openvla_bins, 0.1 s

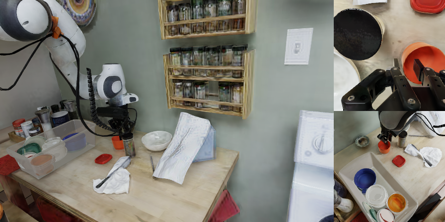R -201 126 1018, 7 93 36, -92 -8 38, 30. Camera 514, -9 -93 -35

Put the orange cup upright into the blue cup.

127 128 128 128 128 128 89
